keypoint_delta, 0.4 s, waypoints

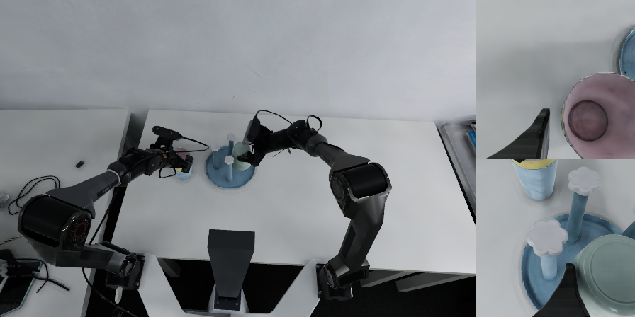R 35 768 509, -68 70 21, 28 -1 96, 60. L -184 777 484, 21 81 55, 94 0 -35, 94. Camera 900, 2 85 53, 100 -2 0

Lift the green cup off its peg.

R501407500498496505499502495 L489452484522483498511514488
